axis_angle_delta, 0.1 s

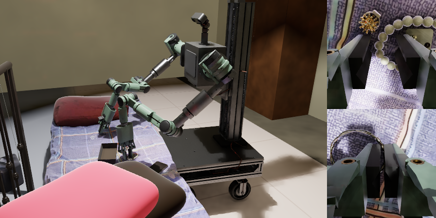R 696 -159 53, 38 -17 -91, 40 -85 33, 3. L 552 189 31, -5 4 -100, -89 -45 3, 23. Base. Camera 668 1673 858, -20 -92 -34, -98 22 0

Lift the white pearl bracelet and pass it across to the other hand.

right position: -0.1 0.0 -0.4; gripper: 0.0
left position: 0.0 0.0 -0.3; gripper: 2.2
base: 0.0 0.0 0.0
